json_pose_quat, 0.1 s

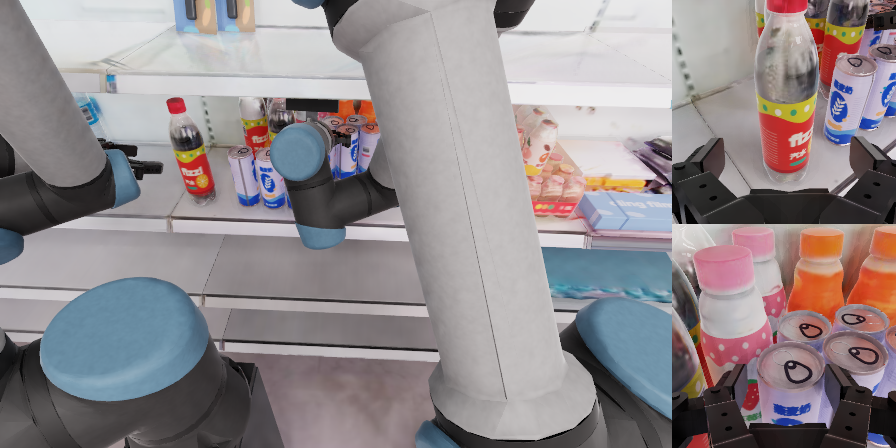R 528 98 127, 91 -5 -40, -5 -100 0, 55. L 382 417 147, 71 -53 -47, -59 -80 0, 85. Camera -151 39 501, 73 3 -69, 5 -100 1
{"right": {"position": [0.528, 0.098, 0.127], "rotation": [0.014, 0.837, -0.023, 0.547], "gripper": 0.055}, "left": {"position": [0.382, 0.417, 0.147], "rotation": [0.163, 0.815, -0.267, 0.487], "gripper": 0.085}}

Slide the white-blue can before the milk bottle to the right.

{"right": {"position": [0.531, 0.097, 0.128], "rotation": [0.018, 0.839, -0.027, 0.543], "gripper": 0.015}, "left": {"rotation": [0.162, 0.816, -0.266, 0.487]}}
